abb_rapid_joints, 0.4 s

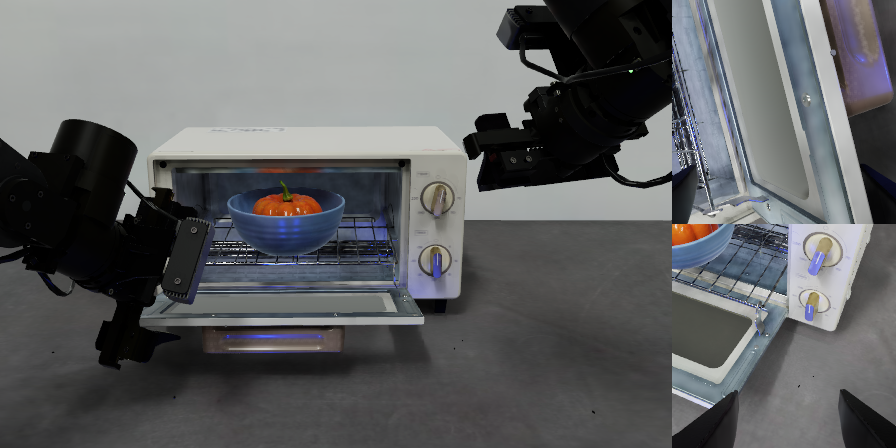R joints 51 52 48 -35 24 18, 235 -129 211, 75 29 -59, 37 -93 1, 44. L joints -24 61 21 5 0 90, 291 173 81, 73 -34 -60, -54 25 -80, 73. Camera -343 30 339, 96 -2 -28, -2 -100 0
T_ROB_R: MoveAbsJ [51.0,52.4,48.3,-35.0,24.0,17.6], vmax, fine, tool0;
T_ROB_R: g_MoveTo 43.8;
T_ROB_L: MoveAbsJ [-24.5,61.5,20.8,5.3,0.2,90.0], vmax, fine, tool0;
T_ROB_L: g_MoveTo 73.3;

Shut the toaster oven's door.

T_ROB_R: g_MoveTo 45.2;
T_ROB_L: MoveAbsJ [-23.6,68.3,49.0,-25.2,-3.4,86.5], vmax, fine, tool0;
T_ROB_L: g_MoveTo 31.0;
